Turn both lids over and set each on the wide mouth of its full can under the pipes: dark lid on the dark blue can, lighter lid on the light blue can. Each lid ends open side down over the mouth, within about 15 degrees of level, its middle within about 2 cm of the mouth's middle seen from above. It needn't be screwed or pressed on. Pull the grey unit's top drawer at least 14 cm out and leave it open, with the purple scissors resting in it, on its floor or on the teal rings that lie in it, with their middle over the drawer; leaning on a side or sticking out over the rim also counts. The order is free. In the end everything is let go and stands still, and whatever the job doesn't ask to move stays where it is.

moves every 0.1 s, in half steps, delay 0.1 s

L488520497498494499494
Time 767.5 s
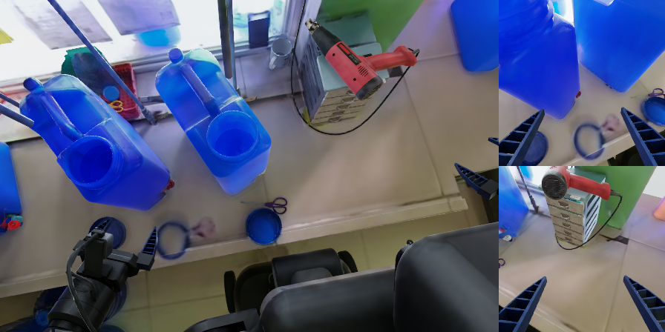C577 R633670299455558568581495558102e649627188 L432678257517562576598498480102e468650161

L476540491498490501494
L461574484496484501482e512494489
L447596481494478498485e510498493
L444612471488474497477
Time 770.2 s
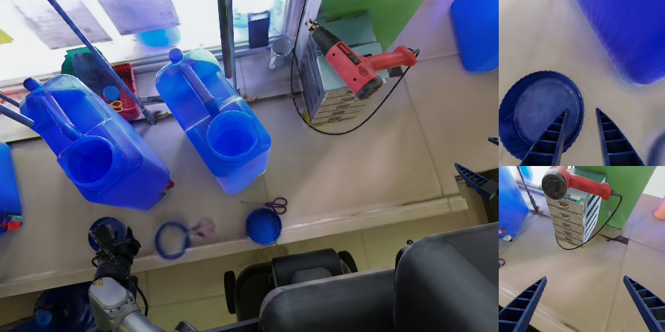C577 R633670299455558568581495558102e649627188 L396752255478575563594500533036e462664190

L495510511501498502465
L496500505501498502465
L500498500500500500479
hold
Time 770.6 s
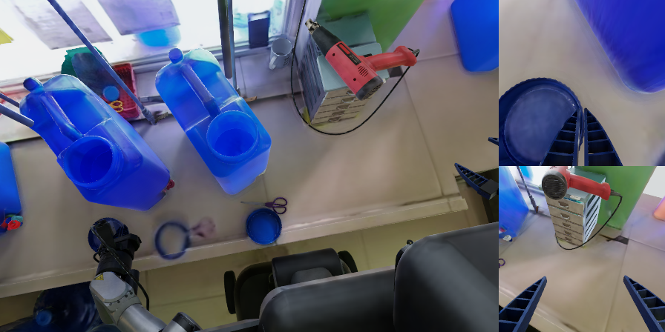C577 R633670299455558568581495558102e649627188 L395754258477574563594500534005e461664194

hold
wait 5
R476498495501494504500
R453496491502488507500
R413492483503478511493
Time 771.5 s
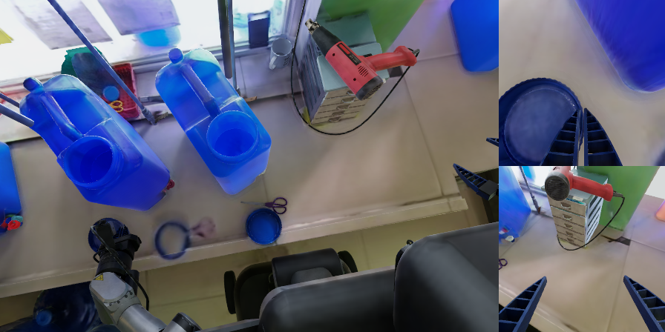C577 R629670298451557566579497561102e648628188 L395754257477575563594500534005e461664194

R386488477504470516493
R372486475505466520490
R370486475505466520493
R367486472507466521491 L500478500
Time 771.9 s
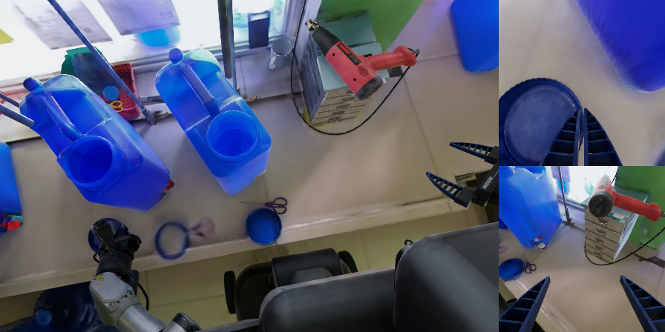C577 R608668294434550556566503575092e647631189 L395754257477575563594500534005e461664193

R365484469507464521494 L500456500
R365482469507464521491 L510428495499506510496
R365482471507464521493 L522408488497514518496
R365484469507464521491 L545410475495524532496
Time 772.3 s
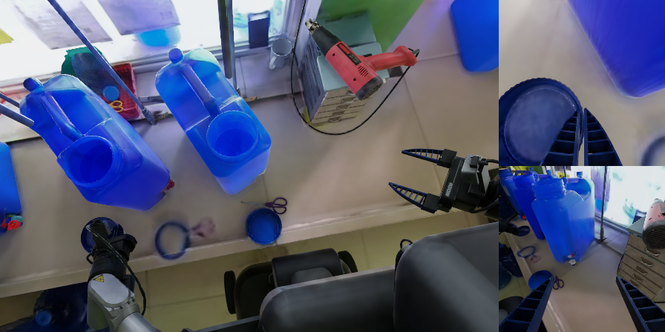C577 R577664287414535537542508591079e646640197 L396739257475573563595506530004e468662182

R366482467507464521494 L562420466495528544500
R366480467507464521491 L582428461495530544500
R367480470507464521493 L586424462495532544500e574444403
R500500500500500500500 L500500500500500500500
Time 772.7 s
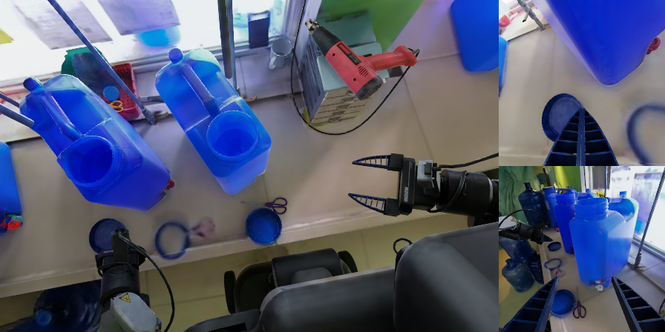C577 R554662281404523517519508598069e644647206 L408724251467566567593535511000e480659168

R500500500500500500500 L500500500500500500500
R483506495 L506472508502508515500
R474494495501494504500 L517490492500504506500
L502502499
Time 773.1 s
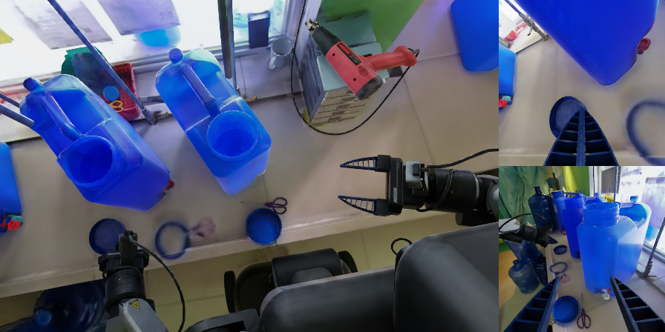C577 R550662280403521514516508598067e643649209 L410721251466565568592539508000e482656163

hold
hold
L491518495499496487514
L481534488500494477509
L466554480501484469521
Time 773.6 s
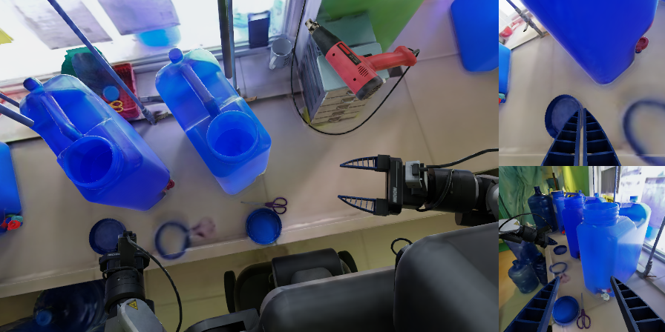C577 R550662280403521514516508598067e643650209 L409724250469567568594533510007e479656164

L460570474500472463515e444504528
L464566479502472463519e451508532
L470560483503476470512
L479540494502482478506
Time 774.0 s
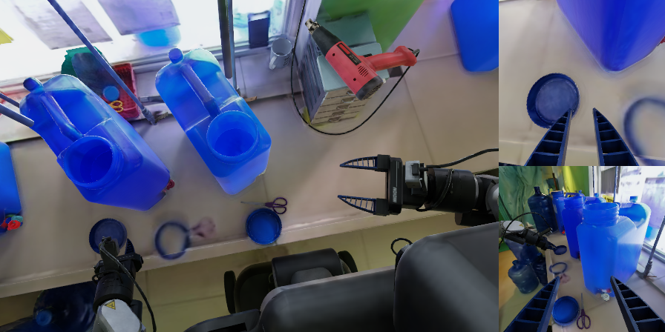C577 R550661280403521514516508598067e643650209 L403737245476573564596509527031e470656168

L485524502502488486500
L492508506502494492500
L495502503
L496498501
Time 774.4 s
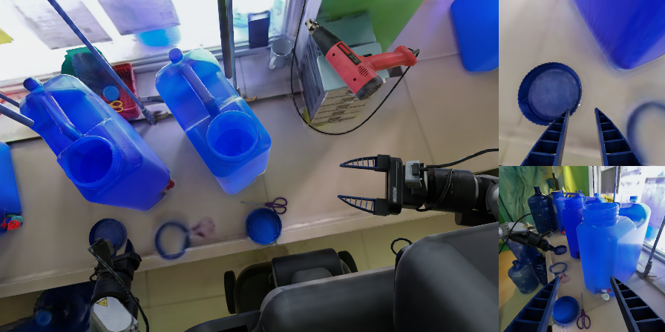C577 R550661280403521514516508598067e643650209 L400742245478575563594499534034e466658173

hold
hold
L492512512
L489526524
L488534534
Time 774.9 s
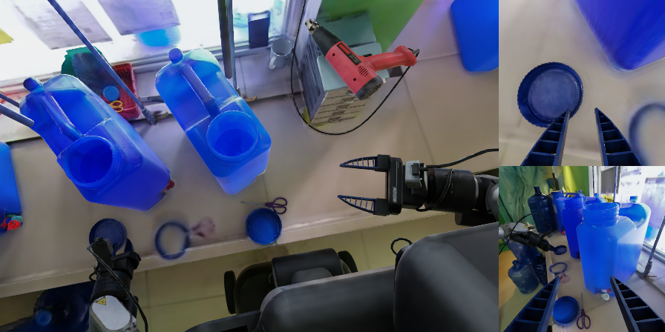C577 R550661280403521514516508598067e643650209 L399744246478575563594499534034e465659175

L487540538
L489538537
L491532533
L493524525
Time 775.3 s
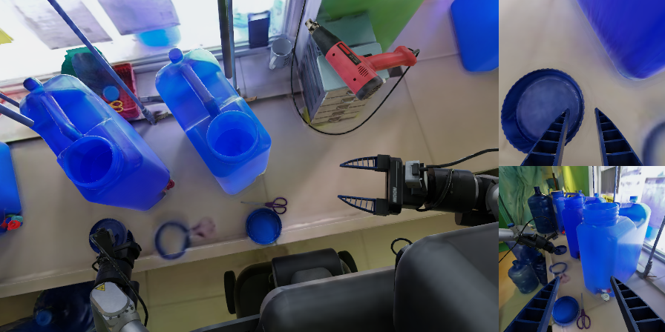C577 R550661280403521514516508598067e643650209 L397752252478575563594499534034e462661185

L492520521
L493510510499500502467
L496502505499500502467
L498500501500500500481
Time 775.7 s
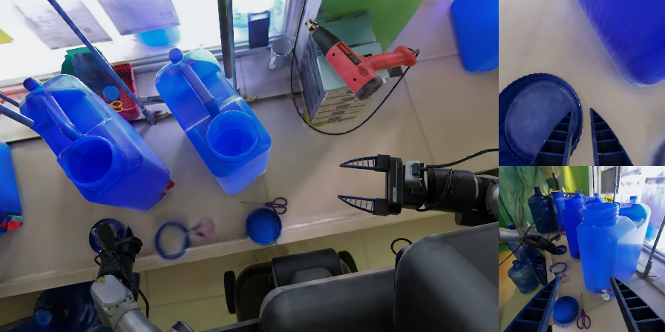C577 R550661280403521514516508598067e643650209 L396755256478575563594500534004e459662191

hold
hold
hold
hold
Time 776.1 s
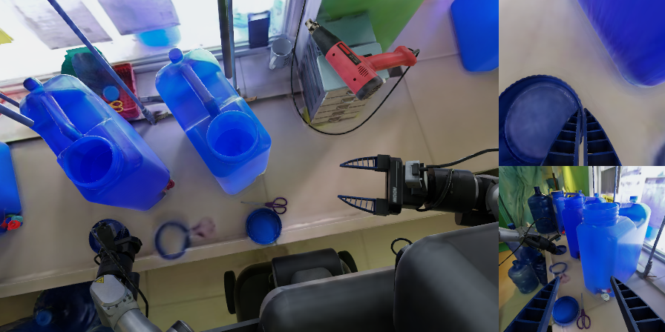C577 R550661280403521514516508598067e643650209 L396755256478575563594500534004e460662189

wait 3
R500500500500500500492 L500476500
R502500501500500500492 L500452500
R500500500500500500495 L515438492498504506497
R501500498 L532432484495506509497
L564430473491510516497
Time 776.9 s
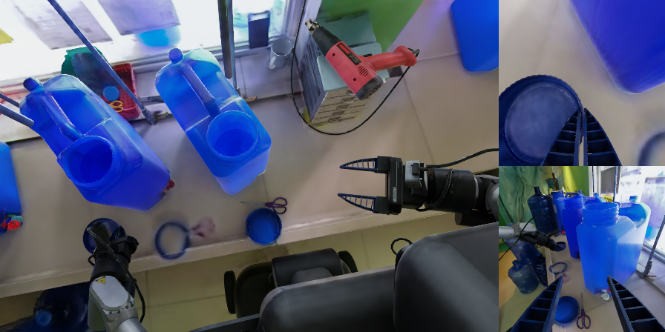C577 R550662280403521514516508598059e643650209 L398742255476575562594502533004e465659179

L587428465488514521497
L604428464490520526497
L603422467494524529497
L600426479501530534497
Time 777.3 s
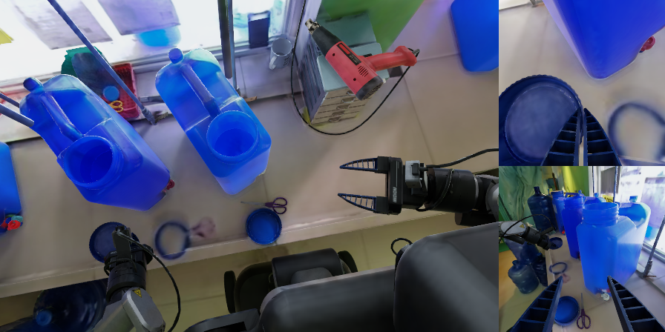C577 R550662280403521514516509598059e643650209 L414729250471574560596520521004e477655163

L594428492507536540497e553430426
L586436498510538538497e520418431
L583442501510540536497
L576446505513540535497
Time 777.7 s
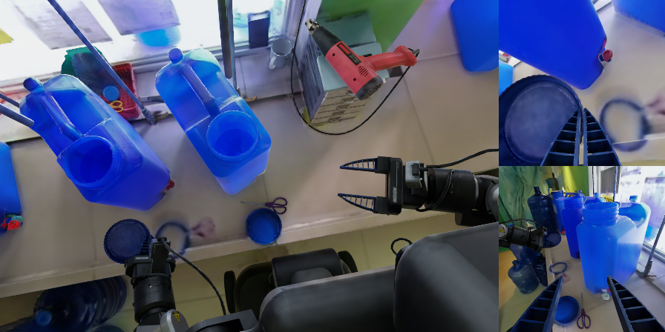C577 R550662280403521514516509598059e643650209 L433712250469559574586551496004e485640149

L575448507513540535497
L572452508513540535497
L569452512513540533497
L567454513515542534497
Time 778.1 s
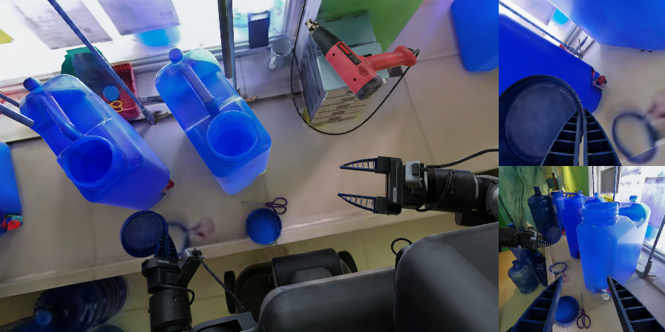C577 R550662280403521514516508598059e643650209 L445702252477545586568570481004e478628144

L565454514515542534497
R478496496501494502500 L563456514515542535497
R455494489504486507500 L560454515515540535497
R418490481504476514500 L560454515515540534497
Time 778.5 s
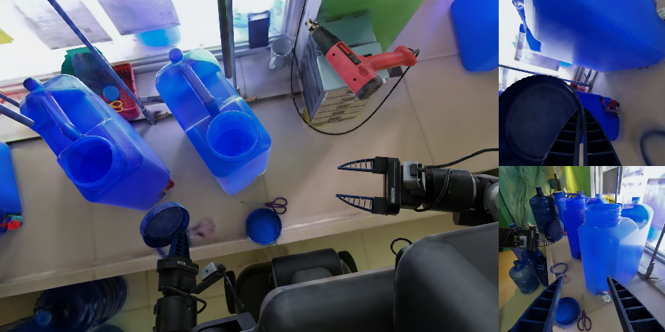C577 R548661279403519512513508599059e642651212 L458691255495531595540588474004e467622144

R395488476504470516500 L560452515517542534498
R382482470507466519500 L561450518517542534498
R378482469507466519500 L561450518517542534498
R393486473506470514500 L560448517517542534498
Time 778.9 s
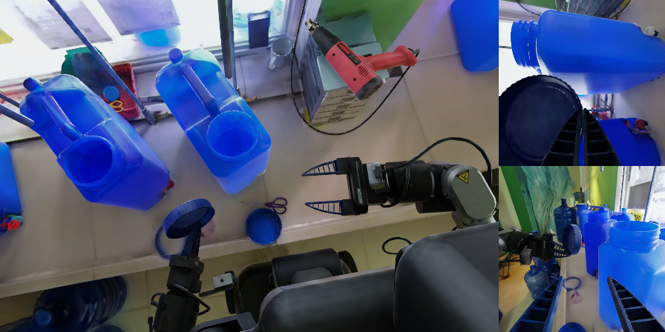C577 R527659274401508492492504600059e633659225 L471682258518521596507597477004e458618148

R411488476505474512500 L555450518517540534498e436470536
R438494484504482507500 L547458516515532527498e439470537
R458498488503488505500 L541466510509526519498
R479500494501494502500 L527478506505518512498
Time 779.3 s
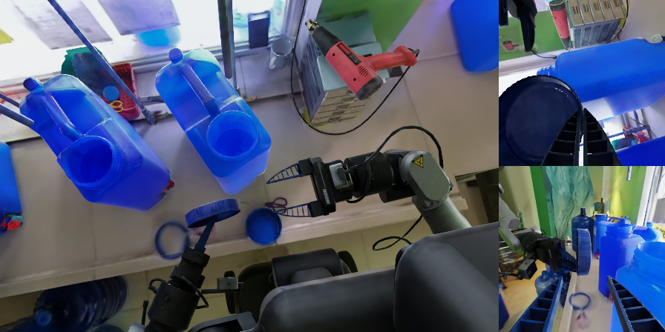C577 R511656270403500477477500597059e621664236 L481673262538518591480597489004e448613153

R492502498 L515486504504510507498
L508494502
Re506496508 L504496501e489496509
Re506496508 Le489494509
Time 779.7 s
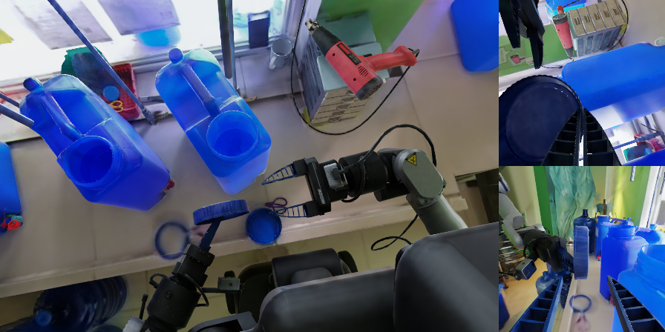C577 R509656270403499475475499597059e620664237 L483671262542518589475596493004e445612156

L504498499
L502498499
L502496499
hold
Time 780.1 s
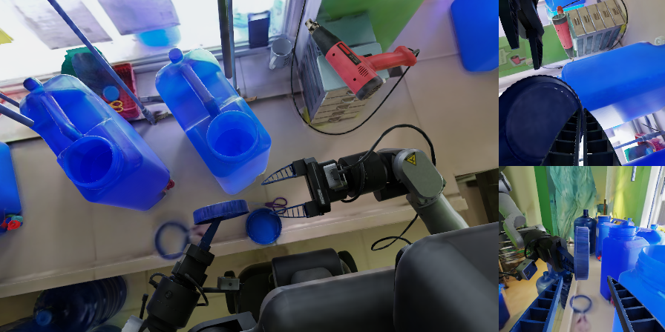C577 R509656270403500475475499597059e620664238 L484671262543518589474596493004e443611157

hold
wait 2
R482498491
R465496484500502500500
R454494478499502502492
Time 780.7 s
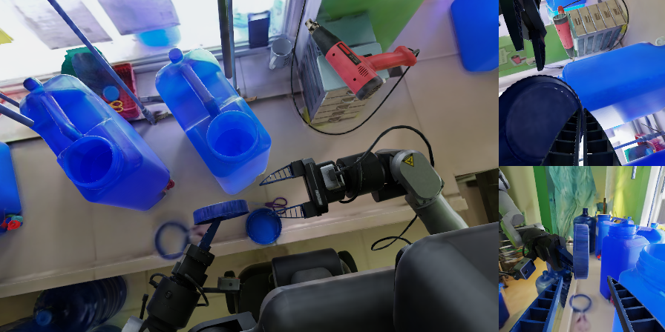C577 R507657269403500475475499597059e619664238 L484671262543518589475597493004e443611157

R450494479499500502492
R457496483498500499491e486502513
R467494491500500500495e495498517
R485500494500498500460
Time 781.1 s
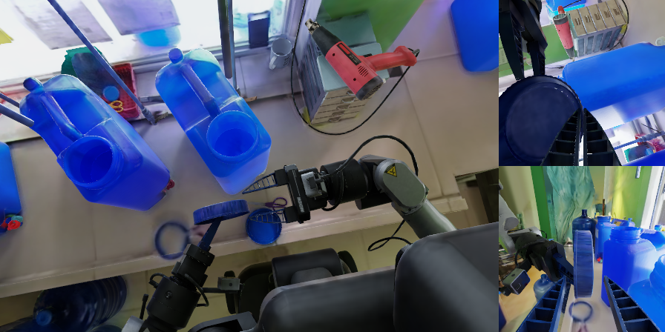C577 R498656266403500476476500597049e615665238 L484671262543518589475597493004e443611157

R495500496500500500460
R500500500500500500468
R500500500500500500476
R500500500500500500476
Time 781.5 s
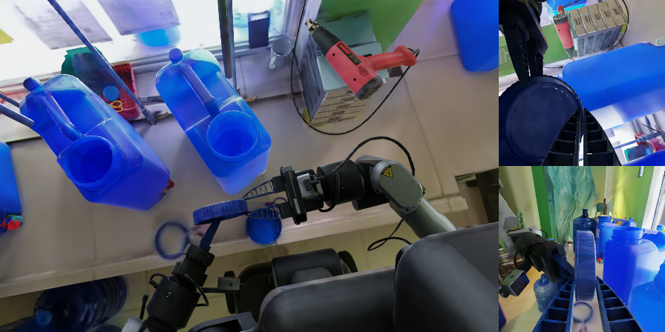C577 R497656265403500476476499597026e615665240 L484671262543518589475597493004e443611157

R500500500500500500476
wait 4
L500500500500500500514
L500500500500500500514
L500502500500500500510
hold
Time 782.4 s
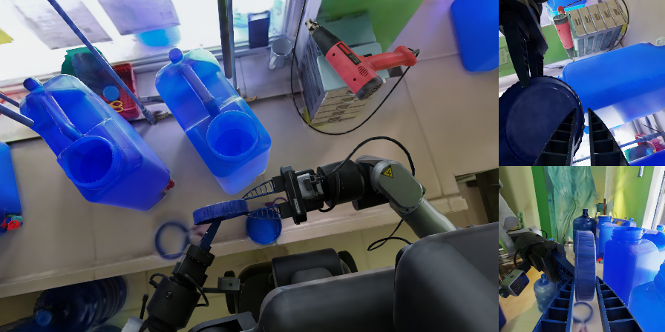C577 R497656265403500476476499597026e615665240 L484671262543518589475597493015e443611157

hold
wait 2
L489496480
L479492458
L469480428502496494517
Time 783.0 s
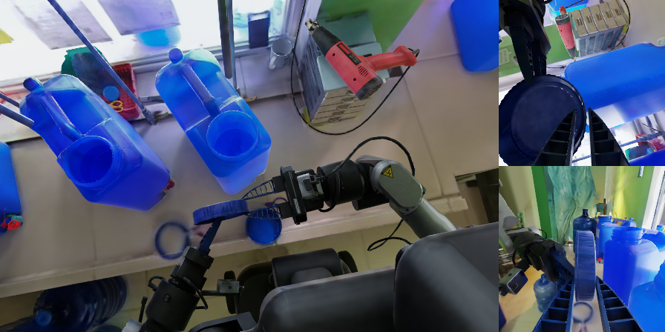C577 R497656265403500476476499597026e615665240 L483669260543516589475597494016e444608156

L463466410504494487517
R500500500510500503490e512494510 L479456423505488474527e513448489
R500500500519500506490e514494510 L497450447508484467519e516470488
R501502498535500508490 L506460466506486473517
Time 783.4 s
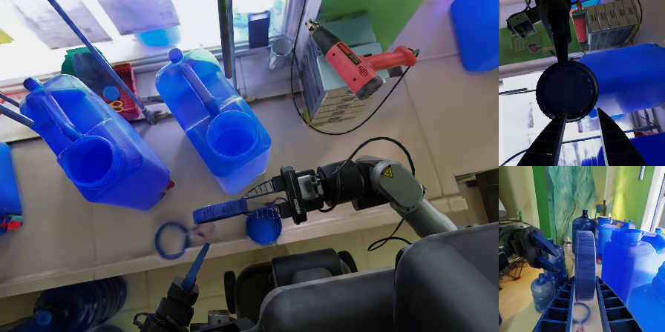C577 R497656265403500476476494597026e616665240 L478661245539506592489599498044e446598153

R499500498547500511490 L502476478503490482508
R500498500562500516490 L501488490500496492500
R500498500574500519490 L501496496
R500498500579500521490
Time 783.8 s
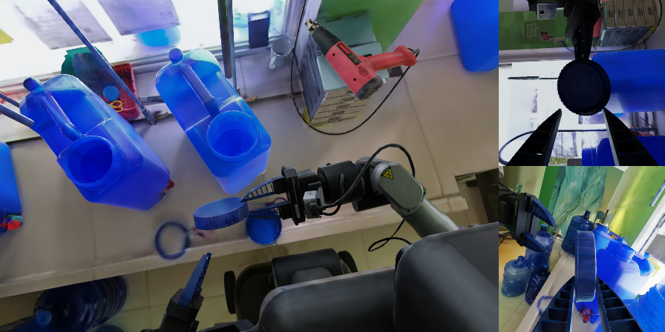C577 R497656265403500476479453586026e617665240 L479656241535500594500600500055e449596152

R498498499581500521490
R498498499575502520490
R500498500572502519490e507498498
R500498500562500516490e509498505
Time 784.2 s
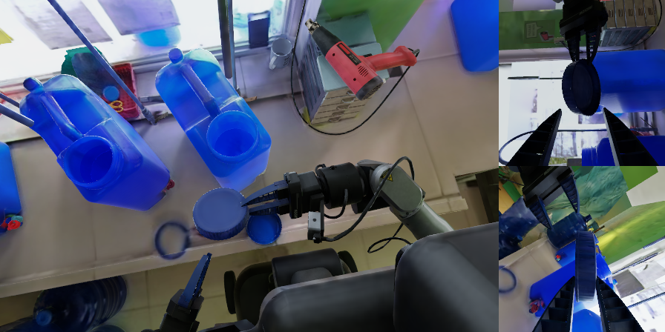C577 R497656266403499476492407537026e616666237 L479656241535500594500600500055e449596152

R501500498553500511490 Le490500507
R501500498541500510490 Le490500507
R501500498531500509490
R500498500519500506490
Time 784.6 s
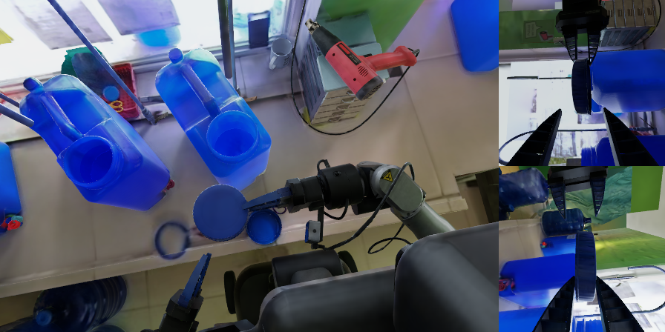C577 R497656265403500476498400507026e617665238 L478656241535501594500600499055e448596153

R499498502510500503490e508496509
Re507496510
hold
hold
